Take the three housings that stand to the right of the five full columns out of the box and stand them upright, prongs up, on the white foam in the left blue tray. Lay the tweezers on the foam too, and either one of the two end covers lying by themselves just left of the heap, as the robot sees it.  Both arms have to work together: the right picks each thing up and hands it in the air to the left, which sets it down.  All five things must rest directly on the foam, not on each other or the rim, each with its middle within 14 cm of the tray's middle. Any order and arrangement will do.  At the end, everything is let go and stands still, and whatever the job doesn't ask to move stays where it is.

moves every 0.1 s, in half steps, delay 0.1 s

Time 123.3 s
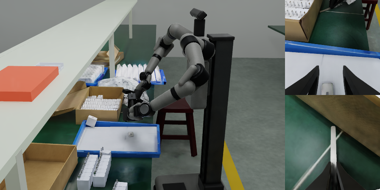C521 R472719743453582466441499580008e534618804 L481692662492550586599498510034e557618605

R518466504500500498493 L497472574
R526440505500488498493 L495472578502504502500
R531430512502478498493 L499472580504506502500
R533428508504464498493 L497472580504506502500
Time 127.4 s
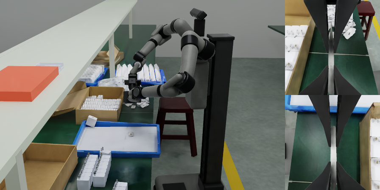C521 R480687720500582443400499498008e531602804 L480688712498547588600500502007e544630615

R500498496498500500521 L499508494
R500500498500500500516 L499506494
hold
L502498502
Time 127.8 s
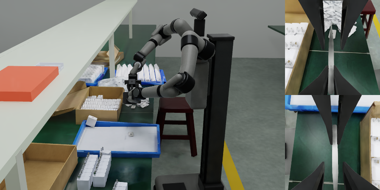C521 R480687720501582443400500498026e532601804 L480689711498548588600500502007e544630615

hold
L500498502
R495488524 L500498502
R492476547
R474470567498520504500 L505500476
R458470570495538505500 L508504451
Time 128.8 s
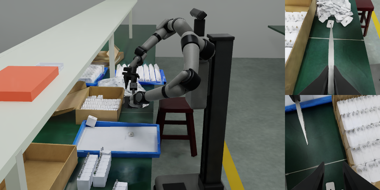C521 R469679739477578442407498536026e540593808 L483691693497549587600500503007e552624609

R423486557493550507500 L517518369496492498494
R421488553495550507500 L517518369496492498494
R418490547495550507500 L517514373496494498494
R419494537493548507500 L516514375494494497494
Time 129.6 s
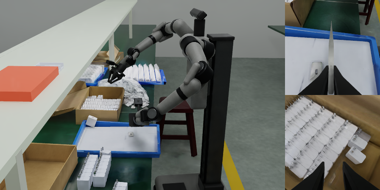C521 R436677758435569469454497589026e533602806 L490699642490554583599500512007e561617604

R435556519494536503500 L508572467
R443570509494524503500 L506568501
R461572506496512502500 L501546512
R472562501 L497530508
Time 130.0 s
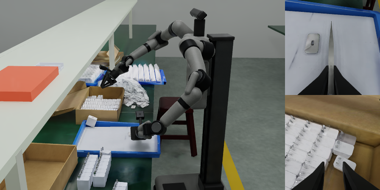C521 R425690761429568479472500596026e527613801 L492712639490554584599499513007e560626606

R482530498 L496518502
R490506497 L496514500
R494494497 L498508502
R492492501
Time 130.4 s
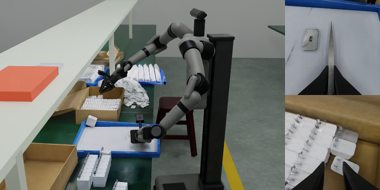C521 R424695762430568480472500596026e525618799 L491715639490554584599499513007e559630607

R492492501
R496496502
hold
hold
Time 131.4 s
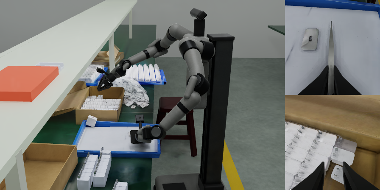C521 R422692763428566480473500596026e528628800 L491715639490554584599499512007e559630607

R513510493e533586490
R514512502e536590482
R515516514e537590474
R508506517e536590466
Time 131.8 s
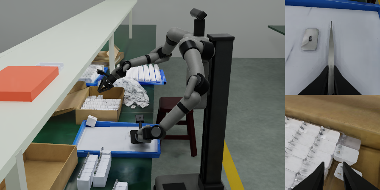C521 R422693759429567478470500596026e532640797 L491715639490554584599499512007e559630607

R506502519e533588458
R506502521e532584451
R507506523502506498500e529580443
R505504523502506498500e525574438
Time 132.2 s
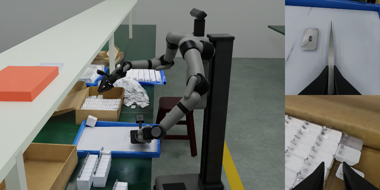C521 R422693758429566477469500595026e536651791 L491715639490554584599499512007e559630607

R505504523500506498500
R505502523500506498500
R503502523502506498500
R502500516
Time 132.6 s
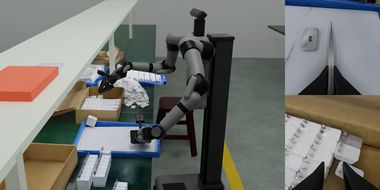C521 R423693760429567478471500596026e538657787 L491715639490554584599499512007e559630607

R501500508
R501502508
R499500506
hold
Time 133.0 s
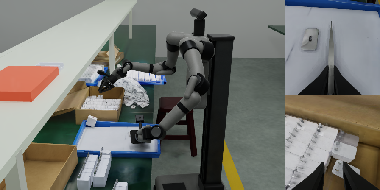C521 R423693761429567479472500596026e538659785 L491715639490554584599499512007e559630607

hold
hold
hold
hold
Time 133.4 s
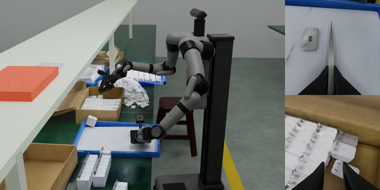C521 R423693761429567479472500596026e538660784 L491715639490554584599499512007e559630607

R498506504500514498500 L500500500500500500520
R493510505500526500500 L500500500500500500520
R492516503500532500500 L500490498500500500515
R493522505500534498500 L500480496
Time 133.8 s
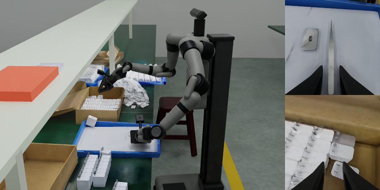C521 R422694761426567489485500599026e538663777 L491715639490554584599500512025e560629607

R493520505500534498500e494536413 L503466494
R494516503498534500500e495534405 L499452494
R496520498496530500500 L497440494
R496524496498524500500 L497430494
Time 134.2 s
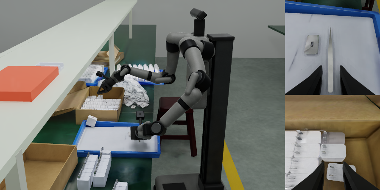C521 R421698762426567506508500600026e536668764 L492707638491553584599499511025e561623605

R496520502500514500500 L487426511500494500500
R498516504e502508464 L479428526500490500500
R497510506e504508464 L472442549502486500500
R499508494 L465458560504480500500
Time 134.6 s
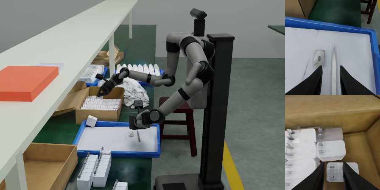C521 R420702764427567512515498599026e536670757 L488694643486553583599500517025e563613603

R499502494498498502473 L464472568504478500530
R500500500500500502473 L465478572504480500530
R500498500500500500487e501504470 L463478572504480502517
R500500502502500500494e500504464 L463478576506478503500
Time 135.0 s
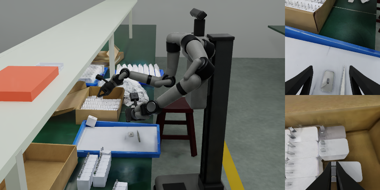C521 R420702764427567512514499599006e536670754 L480690656472552581595501532054e562611603

R499478494498500502494 L464478580508478501500
R498460498500500500494 L464480580506480501500
R498424502 L463478580506480501500
R495396505 L464476582506480501500
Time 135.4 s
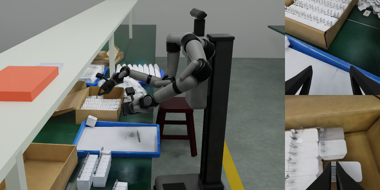C521 R421696763428569511514500599006e535670752 L472687671459549577589501546054e559614604

R502380482500486504494e478488499 L466478581506480501500
R516388464500474504494e486490518 L466478581506480503500
R534432433502460502494 L466480581506482501500
R547470407502452500494 L468480583508482501500
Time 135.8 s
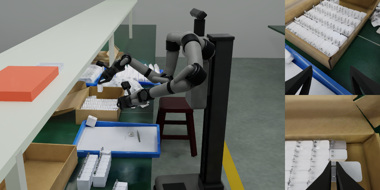C521 R424674755425566498497499600006e534668756 L464683685447547571581502559054e553620607

R556498400500450498494 L470478581506482501500
R557506406500452498494 L475480580506484501500
R555502404500450498494 L480482568506486501500
R554496402500450500494 L481486558506488499500
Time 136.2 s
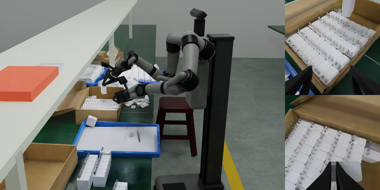C521 R436675733433568470460500592006e538668768 L457679698437543565572502569054e547628613

R549494407500452502494 L489494543502490496500
R543488408500454504494e486466553 L490498533502492498500
R531484427500464504494e479464544 L498504516e499526512
R518484450503474506494 L503506506e505520505
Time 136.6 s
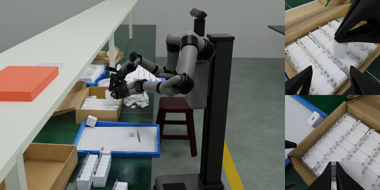C521 R448675712448568448431503573006e538663777 L454678705434542562569501573054e543633617

R503488478504488504494 L506506501
R495490491 L506500503
R490490501 L504498500
R490492501 L504498502
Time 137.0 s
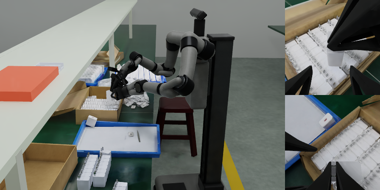C521 R448674710449568447428500570006e536660780 L454678705434542562568500573054e544634617

R492492499
R492492499
R492492501
R496494498
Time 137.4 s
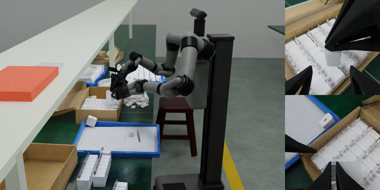C521 R448674710449568447428500569006e536660780 L455678706434543562568500573054e544635617

R498496498
hold
hold
hold
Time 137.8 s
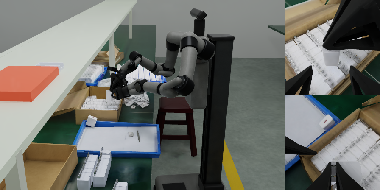C521 R448674709449567447428500569006e536661779 L455678706434543562568500573054e543635618

hold
L489508511
L475516523
L468520531
L470518533
Re496488516 L477516527
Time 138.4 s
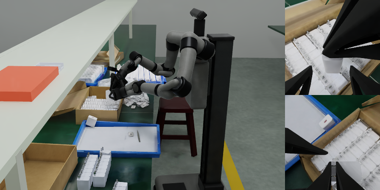C521 R448674709449568447428500569006e535660780 L450681710434543561568500573054e541639622

Re496486518 L481512522e493530527
R495500505 L490508513500500498460e500522516
L499506508500500498460
L502504504500502498460
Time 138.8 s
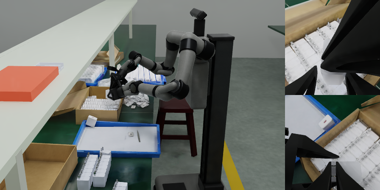C521 R447673710449567447428500569006e535659781 L447682713434543562568500573028e539642626

L502506502500500500473
L500506500500500500473
L500504500500500500473
R500500500498500500517
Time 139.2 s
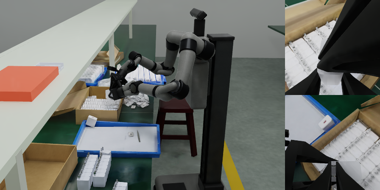C521 R447673710449567447428500569006e535659781 L447683713434543562568500573028e539642626

R500500500500500500517
R500500500500500500514
hold
L500498504
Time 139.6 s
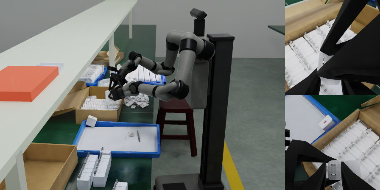C521 R447673710449567447428500569022e535659781 L447683712434543561568500573028e539642626

hold
hold
R506482519
R514464538500504500500
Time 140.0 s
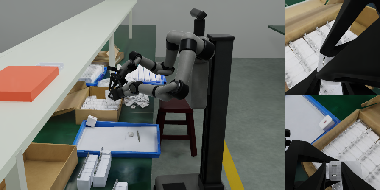C521 R448673710449567446428500569022e535659781 L447683713434543562568500573028e539642625

R488472573500524502500 L497500471
R463498590500540500500 L497502443
R446520602498550496506e509526471 L493506403
R438522600498552498506e498520464 L488500382e540472448
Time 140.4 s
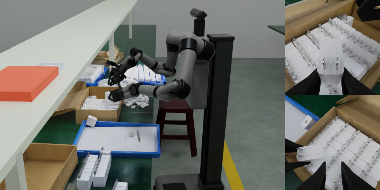C521 R441670728437567461447499585024e537662779 L446684703434543562569501573028e542639621

R432520601498552500500 L489500370e544468449
R434520597498552500500 L495506369500496498490
R431530595498554500500 L497510367
R428536586498552502500 L492510362
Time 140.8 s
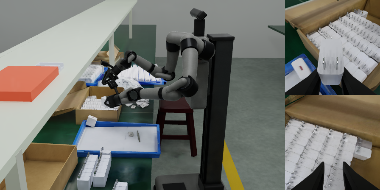C521 R428676749428568488482499598027e535665770 L444683678433542562568501573028e549633613

R433554561498542502500 L490512358
R439572539498534502500e477504425 L492510362498494496490
R456570515498518502500e485504438 L493526370500494498490
R468558494494502501500 L492542376
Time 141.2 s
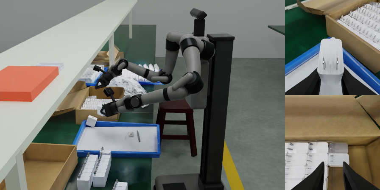C521 R416690760427568506507499600027e531666759 L441685651432542560567501575028e553630609

R484528496 L500584415
R494506499e498502480 L501610460
R496492500e499504476 L502598504
R499496494 L503580512
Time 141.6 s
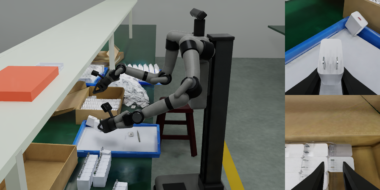C521 R413693760425566506506498600027e530666756 L442705638432544559566500575028e552637612

R504504498 L495544505
R504504502 L492522499
L496512502
Re500502480 L498510500
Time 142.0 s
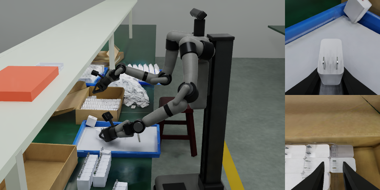C521 R414694759426567505506499600027e530667754 L441711639432543560566500575028e550643617

Re500502480 L500508498
L502506498
L502506498
L502506496
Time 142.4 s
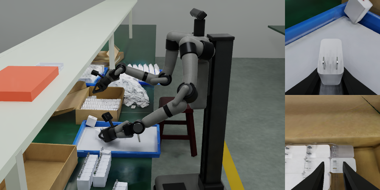C521 R414693759426567504506500600027e530667752 L441712639432543560566501575028e549644618

L502506498
L502506498
L502504498
L502504498
L502504498
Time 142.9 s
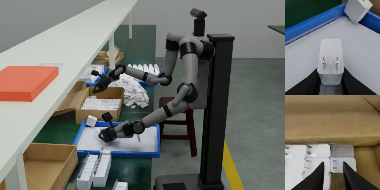C521 R414693759426567504506500600027e530667752 L441712639432542560566500575028e549644618

L502504498
hold
L502504498
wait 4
R492514501 L502502498500498498519
R483526504 L502502498500498498519
R481532504 L502488500500500498517
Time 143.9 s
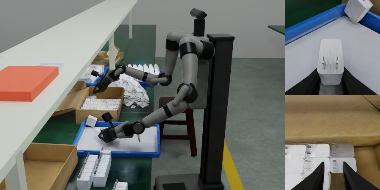C521 R413697759427568504506500600027e530667752 L442713639432544559566499575043e550643617

R482526502 L496464500
R484514498 L494440499
R490510499 L494426499
R492502501 L495408495
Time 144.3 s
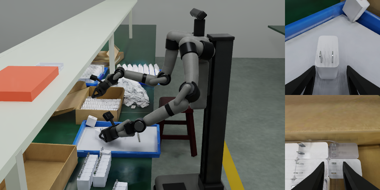C521 R412702760427568504506500600027e529666751 L443707639433544560566498575045e552639614

R494500501 L495398493
R494498499502500502473 L499394506
R496496500502500502473e497500490 L504394519
R496498500500500502487 L510412550500502504510
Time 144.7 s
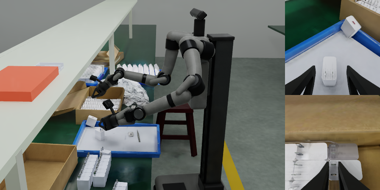C521 R411702760426568505506499600006e528666751 L444689640433544559566499575045e556629608

R496498498500500502494 L512432570500502504510
R498480500500500500494 L514458590502502502505
R498460500500500500494 L513474598
R498426500 L511480600
